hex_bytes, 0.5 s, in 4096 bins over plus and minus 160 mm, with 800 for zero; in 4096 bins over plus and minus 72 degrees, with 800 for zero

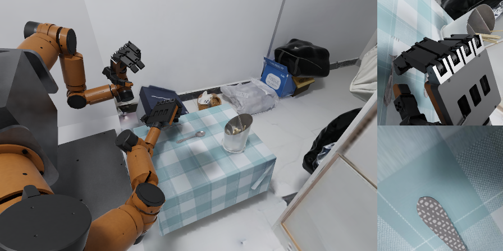R -101 753 809, 26 94 22, -72 34 -60, 25, tips -97 -81 142, -88 -103 146, -63 -119 143, -37 -90 43, -19 -109 35. L -245 488 812, 60 50 -62, 64 -77 1, 84, tips -96 67 155, -127 154 153, -103 174 151, -37 90 43, -19 109 35. Camera 794, 0 70 72, 100 0 0

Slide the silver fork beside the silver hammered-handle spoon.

7DB8147FD800800800D6980080080080080080080080080080080080080080080080080080080080080071C800800800800800800800800800800800800800800800
